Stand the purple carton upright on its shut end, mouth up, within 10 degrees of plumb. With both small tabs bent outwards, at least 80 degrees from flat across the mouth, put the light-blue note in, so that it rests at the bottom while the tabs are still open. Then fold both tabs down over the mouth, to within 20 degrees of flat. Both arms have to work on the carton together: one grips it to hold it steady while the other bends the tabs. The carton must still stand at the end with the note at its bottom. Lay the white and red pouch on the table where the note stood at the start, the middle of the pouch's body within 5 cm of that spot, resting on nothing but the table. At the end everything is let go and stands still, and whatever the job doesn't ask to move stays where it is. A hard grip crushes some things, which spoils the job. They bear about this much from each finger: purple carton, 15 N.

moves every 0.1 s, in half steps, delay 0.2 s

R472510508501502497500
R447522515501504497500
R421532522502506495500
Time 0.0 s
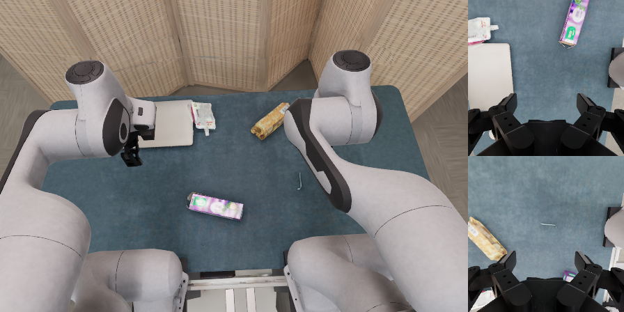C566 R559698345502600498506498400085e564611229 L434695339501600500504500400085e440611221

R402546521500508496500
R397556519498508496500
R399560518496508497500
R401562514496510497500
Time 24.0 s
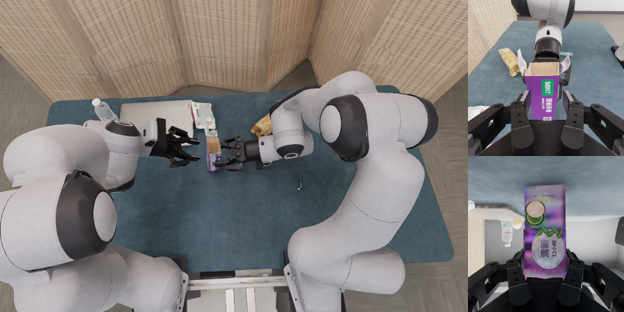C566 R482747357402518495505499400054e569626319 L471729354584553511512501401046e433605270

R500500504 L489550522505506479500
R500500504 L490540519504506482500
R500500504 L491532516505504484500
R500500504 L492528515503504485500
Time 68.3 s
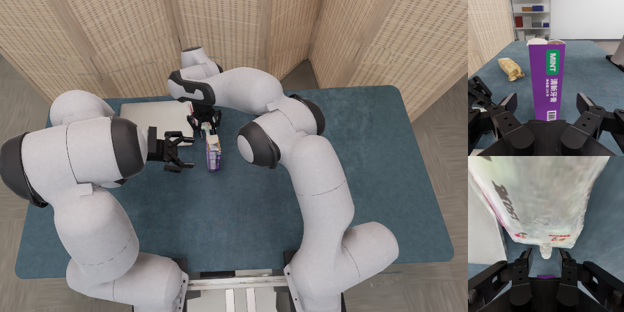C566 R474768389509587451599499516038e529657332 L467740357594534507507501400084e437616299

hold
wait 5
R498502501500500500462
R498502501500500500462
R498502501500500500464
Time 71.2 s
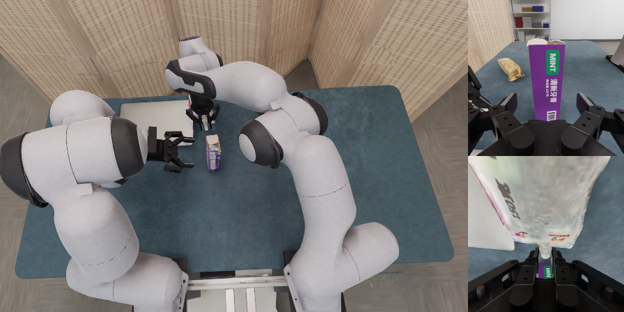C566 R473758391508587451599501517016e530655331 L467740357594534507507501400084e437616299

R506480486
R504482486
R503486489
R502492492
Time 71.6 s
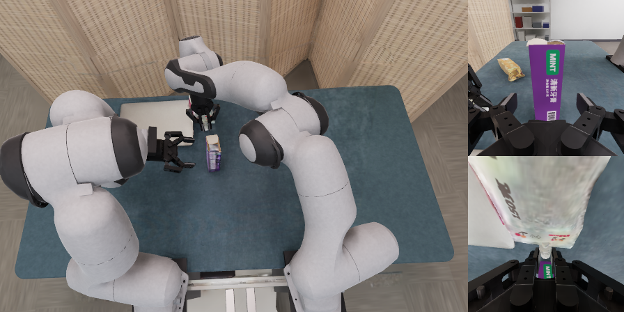C566 R473757390508587451599500517016e530654331 L467740357594534507507501400084e437616299

R500498496
hold
R496506502
R496506505
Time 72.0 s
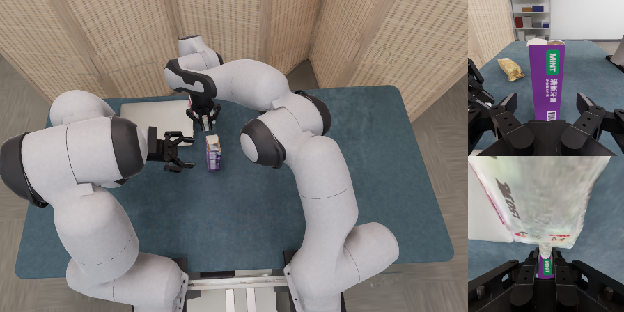C566 R474755389509587451599499517016e530651330 L467740357594534507507501400084e437616299

R494506506
R494504506
R496504505
R495504503
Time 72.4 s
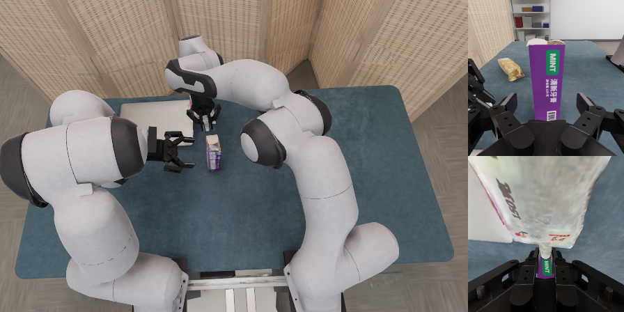C566 R474755389509587451599499516016e531651330 L467740357594534507507501400084e437616299

R496504502
R496504502
R525498500
R555494500
R583490499
R580484496
R589476489
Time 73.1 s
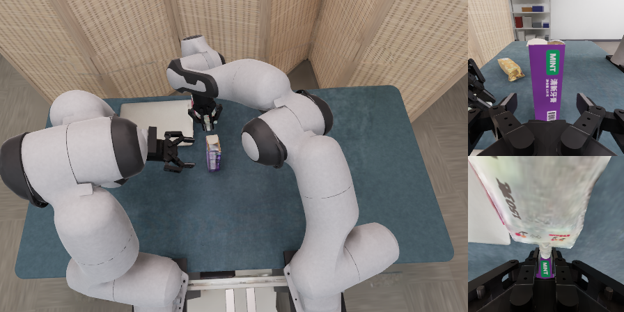C566 R476756390508587451599499515016e532650330 L467740357594534507507501400084e437616299

R593472482
R600470476
R585474477502494499490
R589476468502494499490
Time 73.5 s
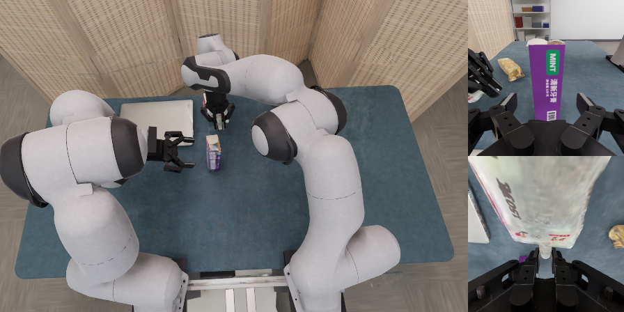C566 R488755390506586450599500513016e537645330 L467740357594534507507501400084e437616299

R593478462504494498490
R601480455504494498490
R586482461504494498490
R585482452504492498490
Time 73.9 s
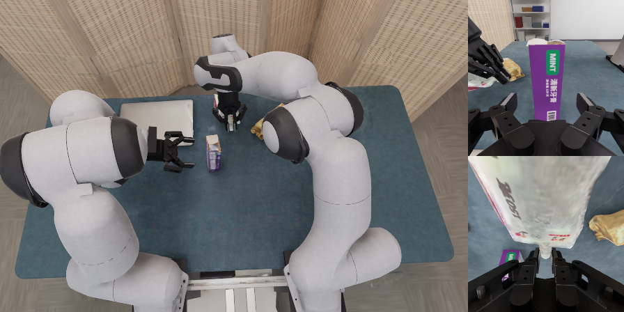C566 R499753387506586450599501513016e543638327 L467740357594534507507501400084e437616299

R585482443504492498490
R589484434504492498490
R576484443504492498490
R578484438504494498490
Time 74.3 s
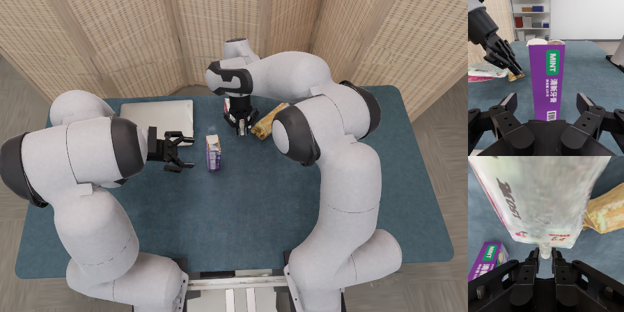C566 R509753381506586450599501513016e547631322 L467740357594534507507501400084e437616299

R577484432504494498490
R580486425504492498490
R568486436503492501490
R572486434503492501490
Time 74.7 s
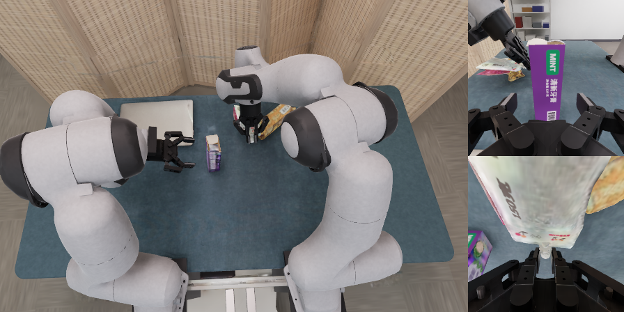C566 R518753373506586450599500513016e550625317 L467740357594534507507501400084e437616299

R572486432504494500490
R578486426504494500490
R566486437504494500490
R569484434503494501490
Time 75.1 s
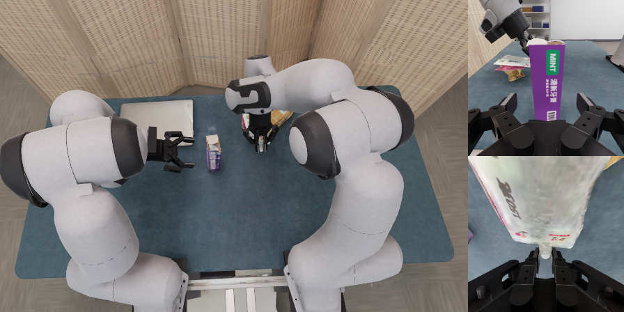C566 R526753364506586449599500513016e553619311 L467740357594534507507501400084e437616299

R571484433504494500490
R577484427504494500490
R565486440504494500490
R570484435504494500490
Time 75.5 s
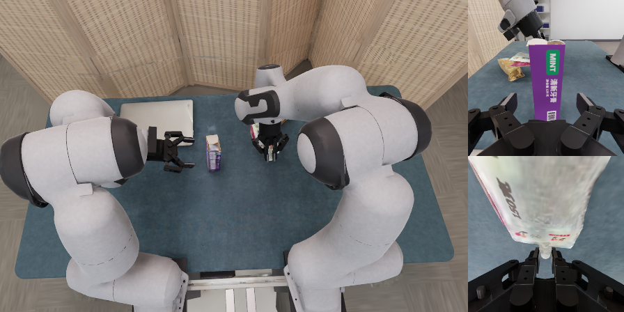C566 R534753355506586449599500513016e555615305 L467740357594534507507501400084e437616299

R572484434504492500490
R578486429504492500490
R568486441504492500490
R571486437504492500490
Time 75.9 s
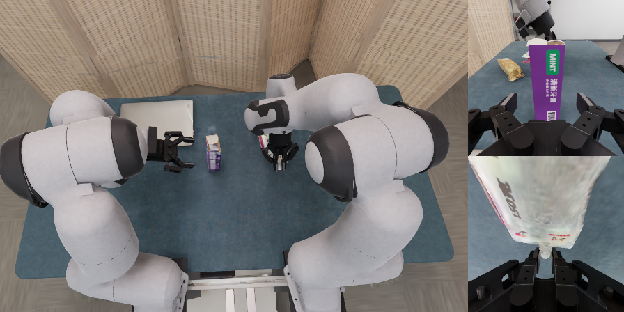C566 R541753346506586449599500512016e557611298 L467740357594534507507501400084e437616299

R574486435504492500490
R580486430504492500490
R569486443504492500490
R570488440504492500490
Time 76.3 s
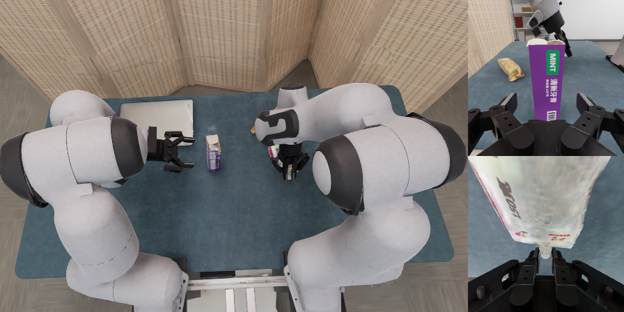C566 R549753336506586449599501512016e559608291 L467740357594534507507501400084e437616299

R571490437504492500490
R576492430504490500490
R563492444504492500490
R552512454505492502490
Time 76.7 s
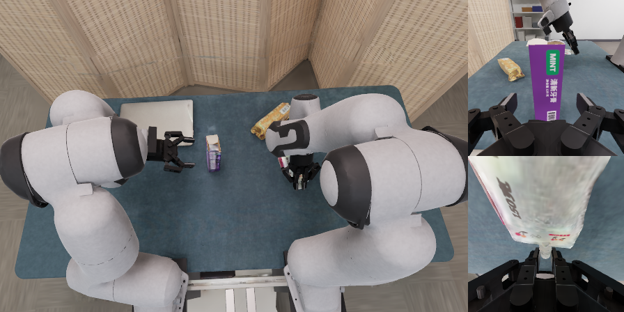C566 R558754328506586449599500512016e561606285 L467740357594534507507501400084e437616299

R540526469505492502490
R535538477504492500490
R529530482502492499490
R524532489500492500490
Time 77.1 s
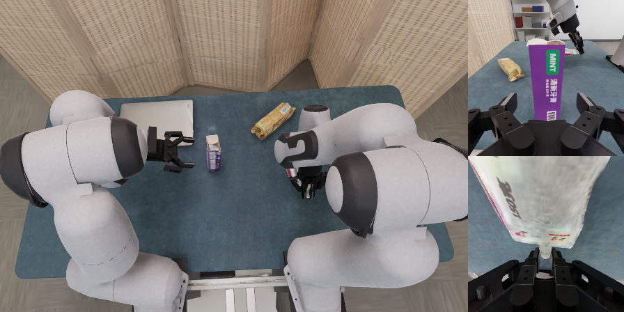C566 R563756321506587450599500512016e562605282 L467740357594534507507501400084e437616299

R519536497500492500490
R517538502498492501490
R517538502497494499490
R519536501497494499490
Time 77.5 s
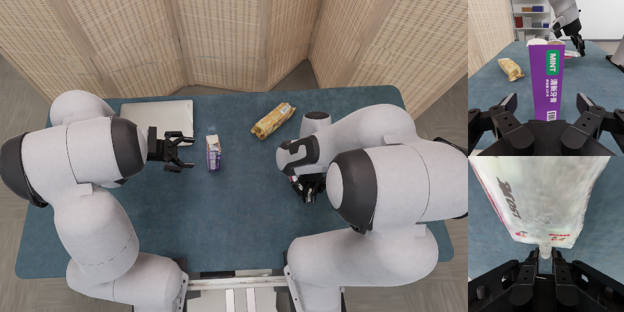C566 R564760319506587452599500513016e563606283 L467740357594534507507501400084e437616299

R520526503497494499490
R518524504497494499490
R517524507497494499490
R518526508497494499490
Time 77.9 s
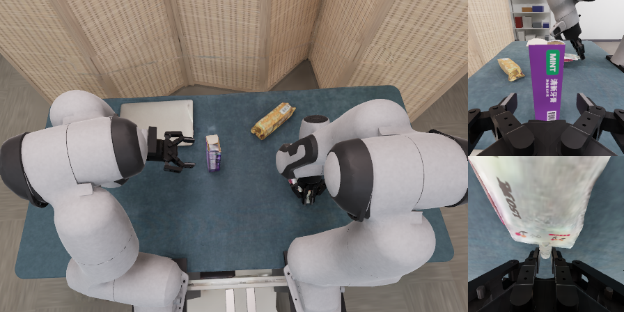C566 R564763318506587452599501513016e563607287 L467740357594534507507501400084e437616299

R518524508497494499490
R518520508497494499490
R518514508
R519510510
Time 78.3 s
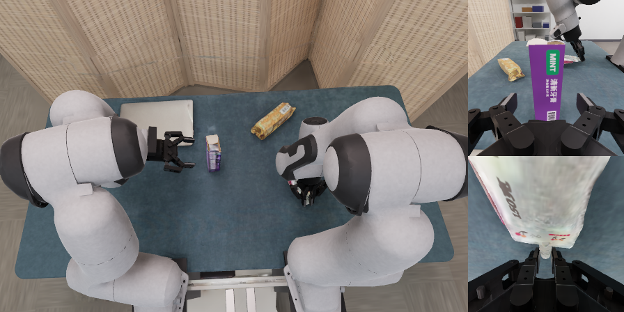C566 R564766318506587452599501514016e563608290 L467740357594534507507501400084e437616299

R518508513
R518508513
R515508510
R510506506
